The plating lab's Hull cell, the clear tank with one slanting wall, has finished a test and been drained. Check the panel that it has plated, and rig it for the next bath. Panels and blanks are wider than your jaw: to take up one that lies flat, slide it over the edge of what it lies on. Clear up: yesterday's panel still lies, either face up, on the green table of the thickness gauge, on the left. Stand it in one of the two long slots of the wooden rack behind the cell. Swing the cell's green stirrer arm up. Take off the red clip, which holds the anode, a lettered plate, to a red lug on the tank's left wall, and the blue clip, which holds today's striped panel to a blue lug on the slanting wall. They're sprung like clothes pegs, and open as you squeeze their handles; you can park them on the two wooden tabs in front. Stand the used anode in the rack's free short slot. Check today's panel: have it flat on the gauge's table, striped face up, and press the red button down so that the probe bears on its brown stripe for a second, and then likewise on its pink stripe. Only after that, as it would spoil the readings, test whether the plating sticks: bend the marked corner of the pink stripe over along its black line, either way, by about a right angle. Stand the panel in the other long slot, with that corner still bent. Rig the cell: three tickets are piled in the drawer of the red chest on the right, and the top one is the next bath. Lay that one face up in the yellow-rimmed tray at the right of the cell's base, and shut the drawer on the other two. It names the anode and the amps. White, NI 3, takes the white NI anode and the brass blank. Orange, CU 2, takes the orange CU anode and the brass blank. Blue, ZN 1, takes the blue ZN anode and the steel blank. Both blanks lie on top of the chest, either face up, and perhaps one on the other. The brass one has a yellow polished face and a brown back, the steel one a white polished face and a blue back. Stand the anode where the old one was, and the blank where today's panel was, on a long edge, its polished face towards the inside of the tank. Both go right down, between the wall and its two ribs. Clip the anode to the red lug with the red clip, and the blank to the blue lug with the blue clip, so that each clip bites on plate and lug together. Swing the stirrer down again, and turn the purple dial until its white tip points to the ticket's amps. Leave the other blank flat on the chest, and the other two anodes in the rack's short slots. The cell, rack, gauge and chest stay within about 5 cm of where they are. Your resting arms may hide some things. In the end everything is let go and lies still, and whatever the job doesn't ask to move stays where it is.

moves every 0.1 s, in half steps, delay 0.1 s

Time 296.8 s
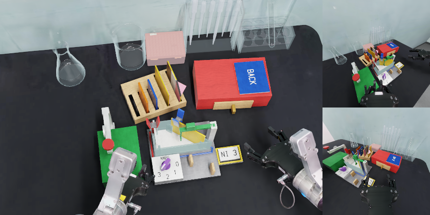C565 R558741344448538577583500556069e633683233 L486734323530557577593500464017e403709227

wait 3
L500500500500500500540
L500500500500500500540
L500500500500500500540
L500500500500500500523
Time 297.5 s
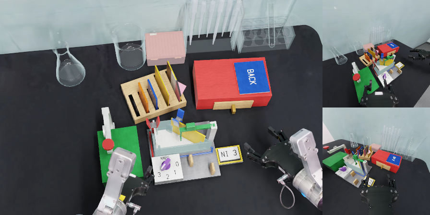C565 R558741344448538577583500556069e633683233 L485734323530557577593500464052e403709227

L500500500500500500511
hold
hold
hold
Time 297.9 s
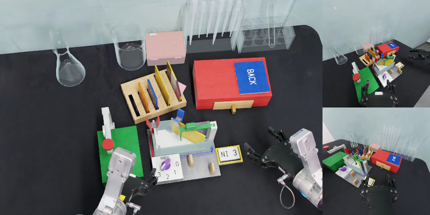C565 R558741344448538577583500556069e633683233 L485734323530557577593500464068e403709227

hold
hold
hold
hold
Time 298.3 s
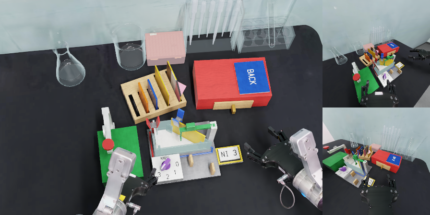C565 R558741344448538577583500556069e633683233 L485734323530557577593500464068e403709227

hold
hold
hold
hold
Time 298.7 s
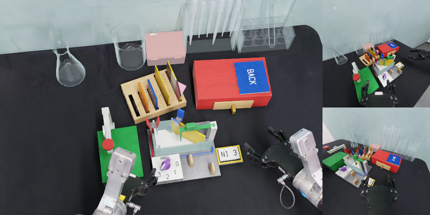C565 R558741344448538577583500556069e633683233 L485734323530557577593500464068e403709227

hold
hold
hold
hold
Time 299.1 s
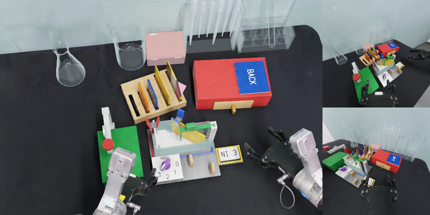C565 R558741344448538577583500556069e633683233 L485734323530557577593500464068e403709227

done
